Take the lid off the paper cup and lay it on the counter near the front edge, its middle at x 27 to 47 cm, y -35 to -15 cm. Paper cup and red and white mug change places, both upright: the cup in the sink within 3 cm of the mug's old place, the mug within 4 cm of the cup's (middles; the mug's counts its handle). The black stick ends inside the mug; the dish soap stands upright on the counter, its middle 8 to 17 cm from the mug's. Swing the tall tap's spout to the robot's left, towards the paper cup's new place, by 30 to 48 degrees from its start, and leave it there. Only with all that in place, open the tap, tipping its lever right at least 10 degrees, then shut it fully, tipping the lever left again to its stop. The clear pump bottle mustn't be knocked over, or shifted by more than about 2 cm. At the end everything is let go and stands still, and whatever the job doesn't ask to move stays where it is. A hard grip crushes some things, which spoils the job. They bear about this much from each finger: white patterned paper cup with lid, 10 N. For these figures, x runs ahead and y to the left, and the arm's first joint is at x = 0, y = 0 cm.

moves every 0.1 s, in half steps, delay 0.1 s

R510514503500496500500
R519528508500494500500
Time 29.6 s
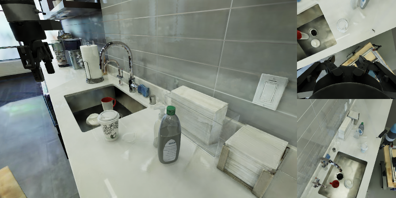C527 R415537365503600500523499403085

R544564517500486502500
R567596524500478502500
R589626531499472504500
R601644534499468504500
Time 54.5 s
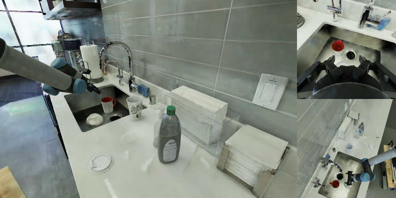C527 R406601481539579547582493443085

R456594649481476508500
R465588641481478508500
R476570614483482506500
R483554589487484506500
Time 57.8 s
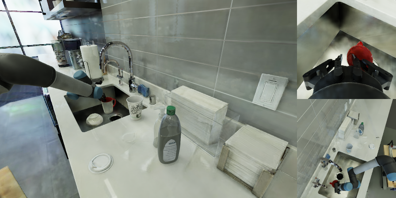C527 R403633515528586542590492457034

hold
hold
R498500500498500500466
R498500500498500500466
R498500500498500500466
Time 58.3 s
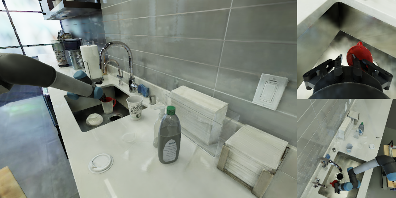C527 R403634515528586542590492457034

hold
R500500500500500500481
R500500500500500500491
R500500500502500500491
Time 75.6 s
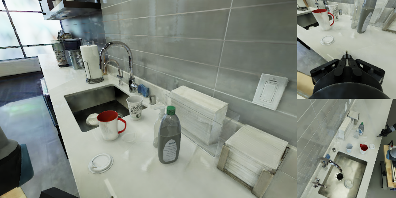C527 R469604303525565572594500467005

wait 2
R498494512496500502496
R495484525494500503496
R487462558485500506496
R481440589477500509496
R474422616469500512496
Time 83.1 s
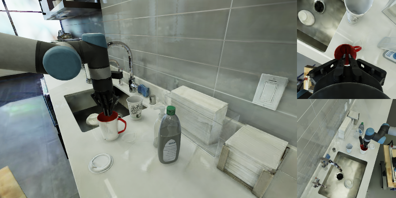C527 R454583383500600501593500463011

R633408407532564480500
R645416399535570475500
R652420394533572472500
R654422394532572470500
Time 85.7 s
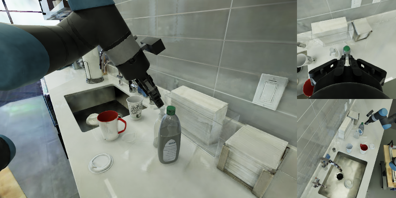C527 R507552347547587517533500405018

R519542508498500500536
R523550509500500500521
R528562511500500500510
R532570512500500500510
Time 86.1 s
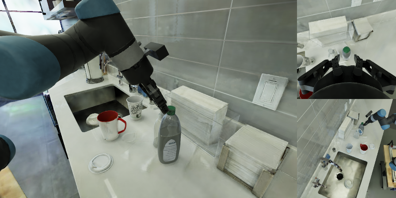C527 R509556347548586516532500405056

R536578514
R538582515
R532572514
R526562513
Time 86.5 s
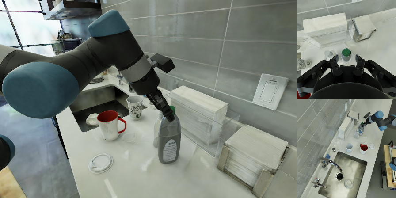C527 R514564349548586516532500405061

R517544510
R509530507
R502518504
R498512502
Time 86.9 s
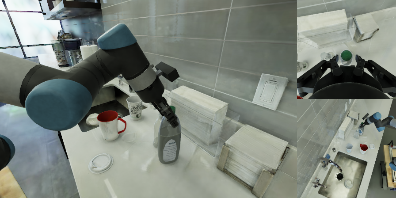C527 R517569350548586516532500405061

R496508502
R496508500
R496506500
R498504500
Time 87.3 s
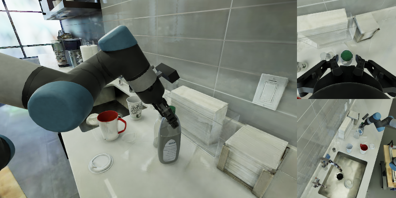C527 R517570350548586516532500405061

hold
hold
hold
hold
R500498500500500500460
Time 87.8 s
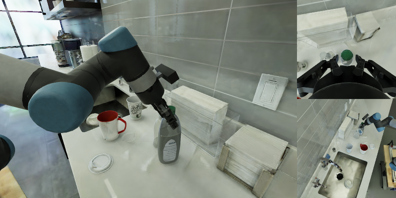C527 R516571350547587516532500405061

R500498500500500500460
R500500500500500500460
hold
R500498500500500500460
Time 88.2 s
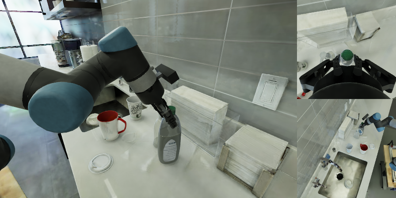C527 R516571350547587516532500405043

R500500500500500500460
R500500500500500500461
R500500500500500502461
hold
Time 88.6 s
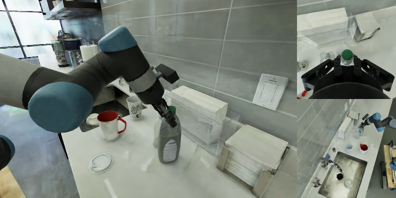C527 R517571350548586516532500405040

hold
hold
hold
R500490500
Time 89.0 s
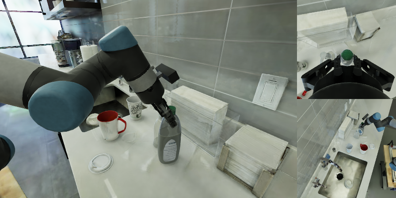C527 R516571350547587516532500405040

R500478500
R500470500
R502462500
R502464500
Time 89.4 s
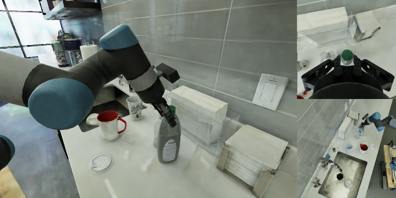C527 R516570350546587516532500405040

R502468500
R502474500
R502480500
R502482500
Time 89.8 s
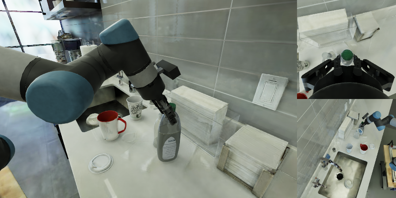C527 R516568350545588516532500405040

R502484500
R502486500
R502488500
R502492500
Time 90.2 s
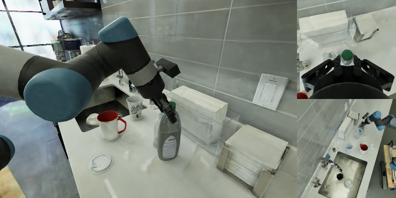C527 R516566350546587516532500405040

R502496500
hold
hold
hold
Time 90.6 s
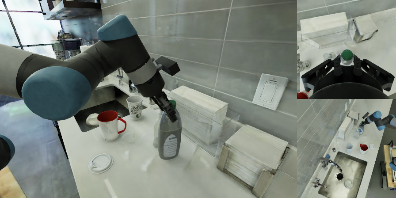C527 R516565350547587516532500405040

hold
R483504496
R467504492
R423504494498502502490
R382504495
R350504509
R328506524
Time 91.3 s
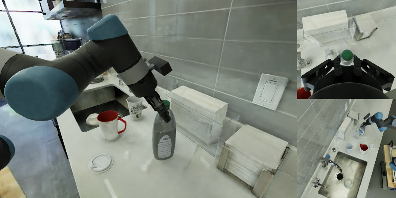C527 R509565349547587516532500405040

R326508542
R332508555500498500490
R369522549
R404536540
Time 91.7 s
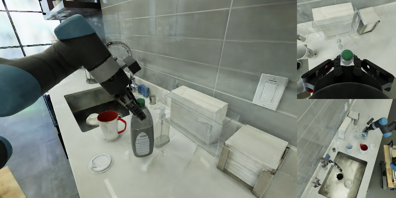C527 R490565354547587515532500405040

R439540526
R464540515
R479532509
R488522503
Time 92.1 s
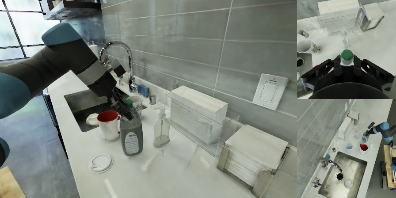C527 R481568357548587516532500405040

R492516503
R494510501
R494510501
R496508500
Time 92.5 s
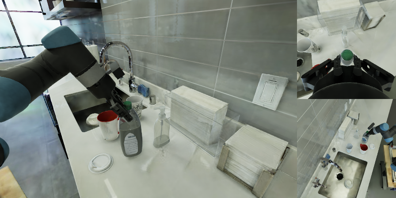C527 R481569357548586516532500405040

R496508500
R496506500
R498504500
hold
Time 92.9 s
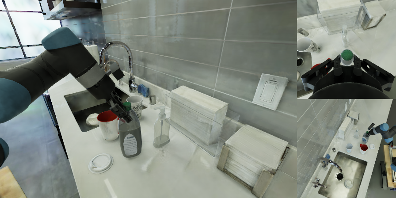C527 R480570358547587516532500405040

hold
hold
hold
R502500500500500500540
R502500500500500500540
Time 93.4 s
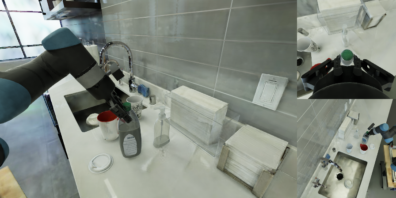C527 R480571358547587516532500405040

R500500500500500500540
R500500500500500500540
R500500500500500500538
R500500500500500500523
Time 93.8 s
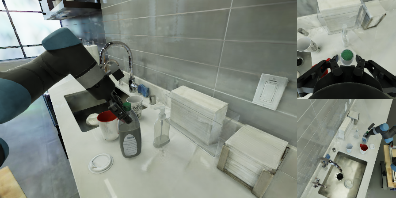C527 R480571358547587516532500405069

R500500500500500500509
R500500500500500500506
hold
hold
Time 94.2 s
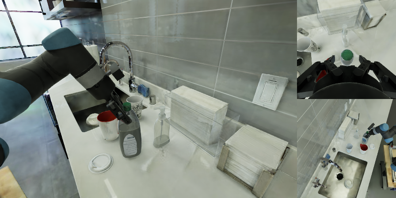C527 R480571358547587516532500405085

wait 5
R485494496
R470488490
R429476481
R392464471
R387470518503502494500
R394480568505504489500
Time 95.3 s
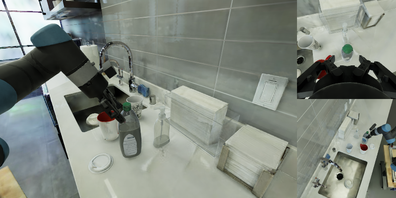C527 R473568356547587516532500405085

R414498620506506485500
R433512654506506483500
R453526673508506481500
R467538684508506481500
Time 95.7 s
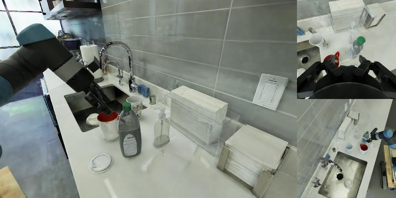C527 R464566365551584516531500405085

R481552688507506479500
R495560688507504479500
R511570684505504479500
R523578681505504479500
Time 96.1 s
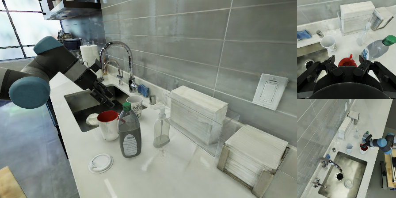C527 R461572389559579517528500404085

R532580663506506481500
R541582648504506483500
R537568616504506487500
R531556589503504490500
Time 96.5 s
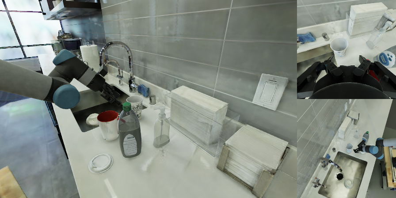C527 R464581409566573518526500404085

R521536558503502494500
R512522535
R506510519
R503504510
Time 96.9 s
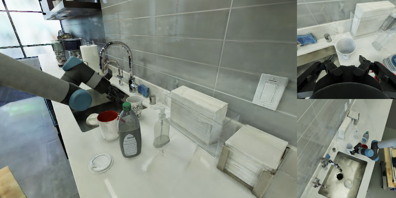C527 R467587417568571518525500403085

R502502504
hold
hold
hold
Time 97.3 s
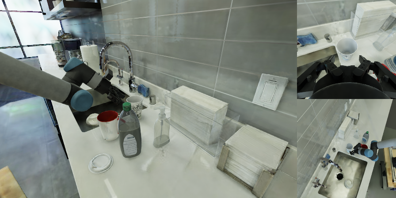C527 R468587418568571518525500403085

hold
R508516501
R517532504
R537552509
R558568515
R564562516
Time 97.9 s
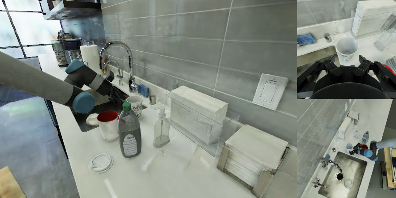C527 R469590419569571518525500403085

R564550514
R550532510
R533520506
R518510502
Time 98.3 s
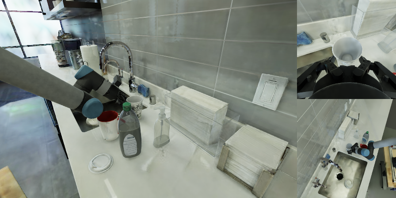C527 R476596421569571518525500403085

R510506501
R506504499
R504502500
hold
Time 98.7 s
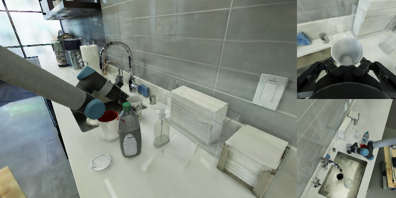C527 R478597421569571518525500403085

hold
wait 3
R498500500498500500495
R498500500498500500495
R498500500498500500495
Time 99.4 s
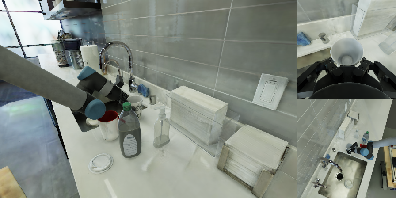C527 R478598421568571518525500403085

hold
hold
hold
hold
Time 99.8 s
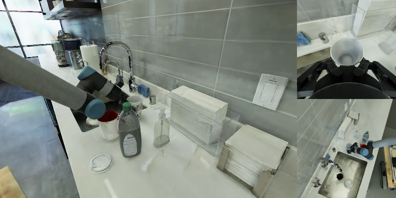C527 R478598421568571517525499403080

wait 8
R500488500
R500478500
R500460500
R500446500
R502446500
R500450500
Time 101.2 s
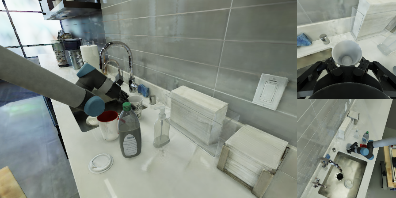C527 R478594421568571517525499403080

R500464500
R500478500
R500488500
R500494500
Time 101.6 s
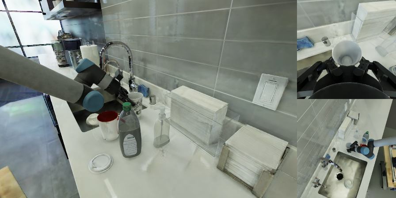C527 R478589421568571517525499403080

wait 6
R489494509502498500500
R478490519502494498500
R447478547502484498500
R420468570501474496500
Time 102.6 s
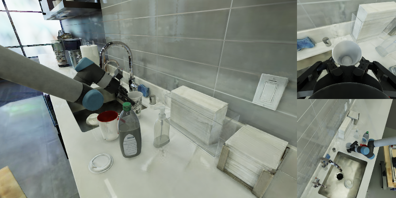C527 R477588422568571518526500403080

R393470594503464494500
R375476612503458494500
R366492624503452494500
R363510628503448494500
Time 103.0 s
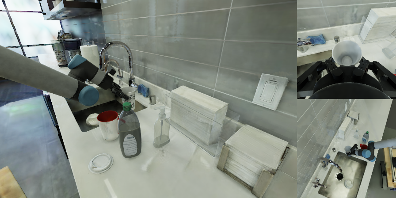C527 R466584432567569528538500408080

R365532632503446496500
R368550633501444496500
R374568635502442498500
R380580634500442498500
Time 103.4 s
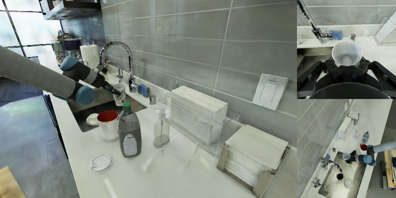C527 R450586448561567543557500418080

R388592635500440500500
R394600636500440500500
R402606637500440500500
R406610639498440500500
